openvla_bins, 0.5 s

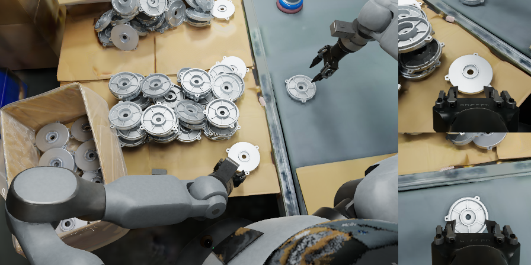R 412 -215 1027, -25 33 91, 5 -93 36, 60. L 125 114 956, 37 -15 92, 79 57 -22, 53. Camera 983, 0 -38 -92

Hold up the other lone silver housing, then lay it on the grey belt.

128 128 128 128 128 128 149 133 127 127 126 127 123 136
